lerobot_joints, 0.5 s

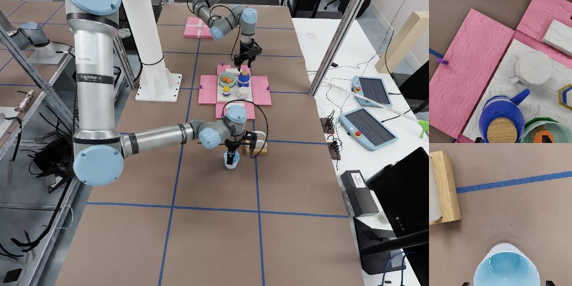R joints 58 -92 101 -70 126 50, 458 -568 88, 0 0 -100, -14 -99 0, 87. L joints -39 -145 -81 -88 -116 -4, 533 24 151, 2 -6 -100, -86 -51 2, 71. Camera 401 -1120 1004, -2 56 -83, 100 4 0
{"right_j1.pos": 58.3, "right_j2.pos": -91.7, "right_j3.pos": 100.5, "right_j4.pos": -70.2, "right_j5.pos": 126.1, "right_j6.pos": 49.8, "right_grip.pos": 100, "left_j1.pos": -38.9, "left_j2.pos": -145.3, "left_j3.pos": -80.6, "left_j4.pos": -87.5, "left_j5.pos": -116.4, "left_j6.pos": -3.7, "left_grip.pos": 81}

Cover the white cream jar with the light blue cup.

{"right_j1.pos": 55.8, "right_j2.pos": -90.4, "right_j3.pos": 95.0, "right_j4.pos": -64.4, "right_j5.pos": 125.0, "right_j6.pos": 51.8, "right_grip.pos": 100, "left_j1.pos": -30.4, "left_j2.pos": -126.5, "left_j3.pos": -91.7, "left_j4.pos": -142.1, "left_j5.pos": -107.1, "left_j6.pos": -26.3, "left_grip.pos": 100}
